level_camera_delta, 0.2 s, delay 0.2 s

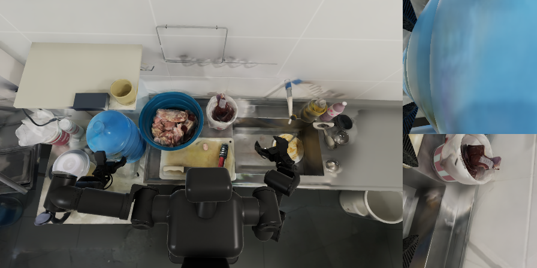R 344 1138 329, -22 58 78, 96 -1 28, 95. L -535 1296 253, -3 78 63, 100 0 5, 95. Camera 1506, 0 96 29, 100 0 0

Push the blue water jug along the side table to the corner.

L501501509503500500500
